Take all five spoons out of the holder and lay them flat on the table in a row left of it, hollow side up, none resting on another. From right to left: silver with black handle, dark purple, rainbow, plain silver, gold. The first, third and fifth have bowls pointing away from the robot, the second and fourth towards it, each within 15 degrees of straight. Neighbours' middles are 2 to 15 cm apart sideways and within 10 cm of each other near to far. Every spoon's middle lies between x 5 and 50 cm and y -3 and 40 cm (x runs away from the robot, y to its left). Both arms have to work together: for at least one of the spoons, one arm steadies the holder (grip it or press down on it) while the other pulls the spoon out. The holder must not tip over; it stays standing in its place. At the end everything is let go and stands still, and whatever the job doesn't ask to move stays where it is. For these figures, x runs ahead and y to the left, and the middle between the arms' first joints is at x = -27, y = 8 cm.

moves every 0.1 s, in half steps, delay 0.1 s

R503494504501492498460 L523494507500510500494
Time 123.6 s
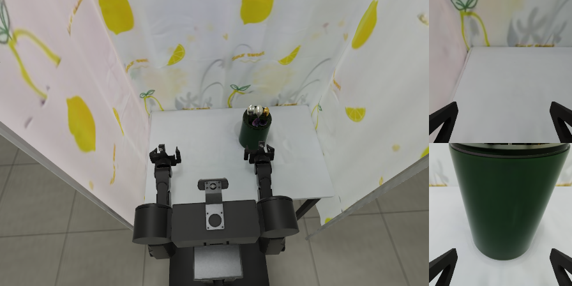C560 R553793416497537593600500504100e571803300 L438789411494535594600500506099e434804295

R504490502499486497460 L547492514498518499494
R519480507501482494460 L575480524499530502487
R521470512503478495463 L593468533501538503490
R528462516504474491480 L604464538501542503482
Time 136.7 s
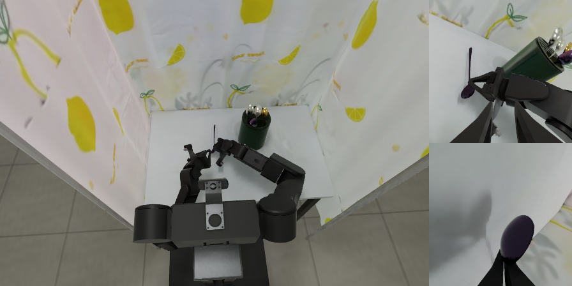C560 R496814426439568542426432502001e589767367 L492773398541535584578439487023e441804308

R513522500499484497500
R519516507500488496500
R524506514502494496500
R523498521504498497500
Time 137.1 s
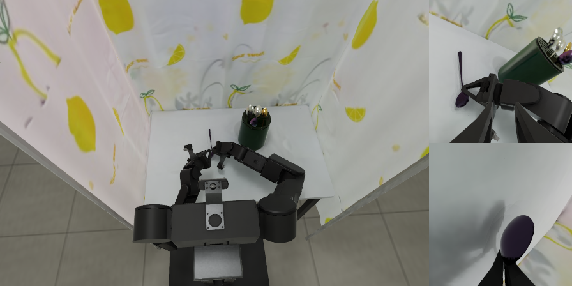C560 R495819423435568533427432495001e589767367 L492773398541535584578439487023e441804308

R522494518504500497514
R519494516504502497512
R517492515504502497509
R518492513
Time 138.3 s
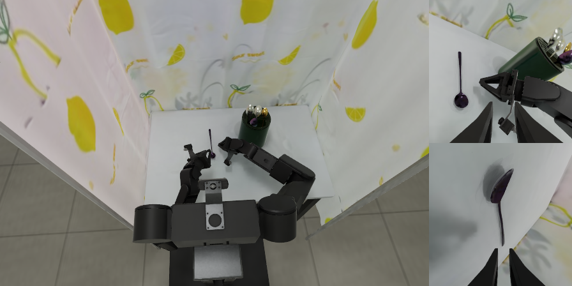C560 R506808425428556542441420505014e600767359 L492773398541535584578439487023e441804308

R530462484491532558507
R532454489491534558505
R533450492491534558506
R532452489492532556500
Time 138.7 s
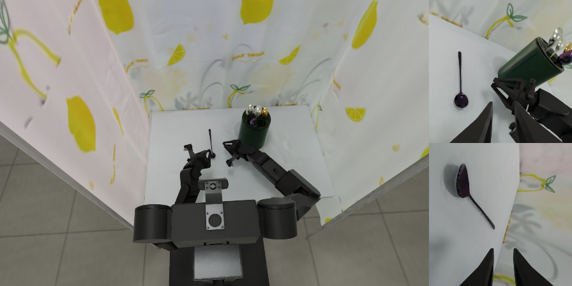C560 R513801423423527558482404521022e604777343 L492773398541535584578439487023e441804308

R529454490491534558506
R526452488492534561505
R518450487494532562506
R522450487492532561500
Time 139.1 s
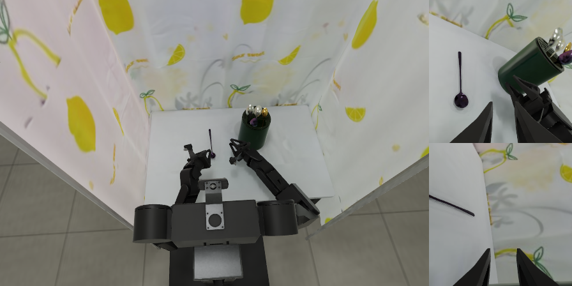C560 R520793423434502576526407525029e601786328 L492773398541535584578439487023e441804308

R526448488492532561506
R528446489494534562500
R528448489494534562506
R529450487494534562500e429540449
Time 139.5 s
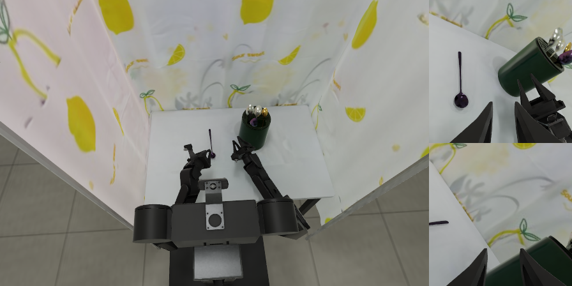C560 R527785423459484590567428518036e591795317 L492773398541535584578439487023e441804308

R532448489494534562506e424536455
R530448488495532560500
R533448487494534562506
R534450486494534562500
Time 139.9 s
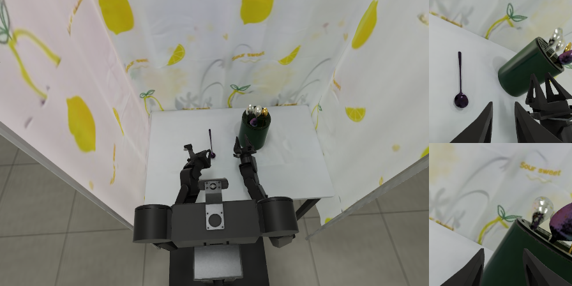C560 R533776422490479597593462501043e574802310 L492773398541535584578439487023e441804308

R538450487494536562506
R538450487495536560500
R534452490497530555505
R532456494498526548500e442500527
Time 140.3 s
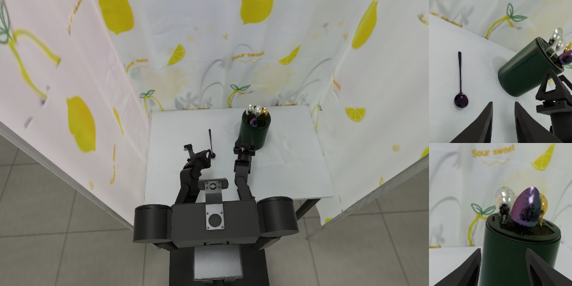C560 R540771421521489597598500479049e557805309 L492773398541535584578439487023e441804308

R531458509502518532500e486496547
R513460524506506514500
R508478515504502506500
R506494505e508498511
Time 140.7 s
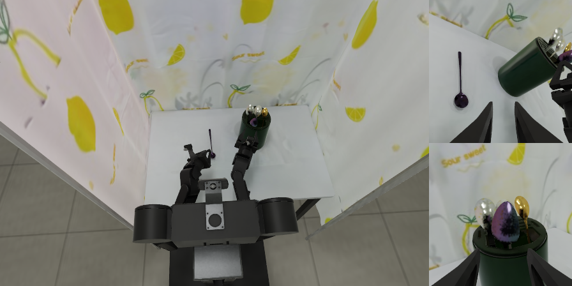C560 R544764423531491595594514470050e551805315 L492773398541535584578439487023e441804308

R505504498e508500502
hold
hold
hold
